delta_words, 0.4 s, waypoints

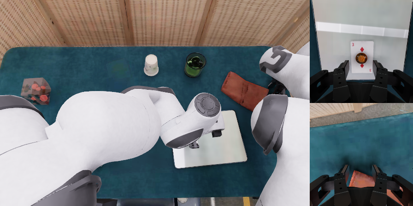R 529 869 418, 0 100 -1, -12 -1 -99, 45. L 130 821 199, 0 100 0, 10 0 -100, 46. Camera 891, -1 92 38, 100 1 0

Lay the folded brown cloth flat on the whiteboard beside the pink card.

R right 1 down 5 away 1 tipaway 0 open 1 L right 0 tipaway 0 close 1
